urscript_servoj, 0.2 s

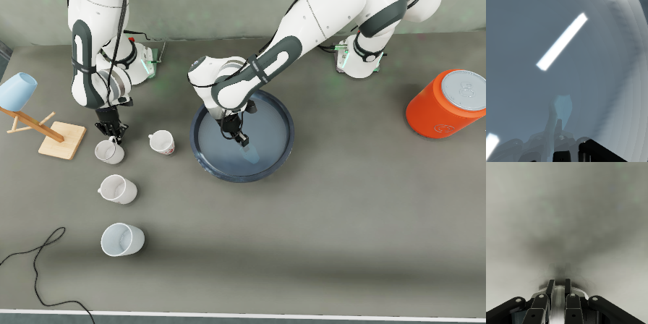R joints -90 -30 111 -159 151 164 72, 371 -538 30, 49 -11 -87, 19 98 -2, 15. L joints -36 48 -34 -86 59 104 140, 436 6 82, 40 38 -83, 64 53 55, 7. Camera 799 40 936, -34 -5 -94, 0 100 -5
servoj([-1.5621, -0.5224, 1.9414, -2.7743, 2.6370, 2.8672, 1.2564]) # right
rq_move(211) # right
servoj([-0.6245, 0.8309, -0.5858, -1.5014, 1.0336, 1.8148, 2.4450]) # left
rq_move(235) # left

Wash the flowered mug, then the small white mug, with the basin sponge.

servoj([-1.5933, -0.5726, 1.9883, -2.7487, 2.6460, 2.8158, 1.2690]) # right
rq_move(255) # right
servoj([-0.6730, 0.8737, -0.5563, -1.4644, 1.0834, 1.8102, 2.4041]) # left
rq_move(255) # left
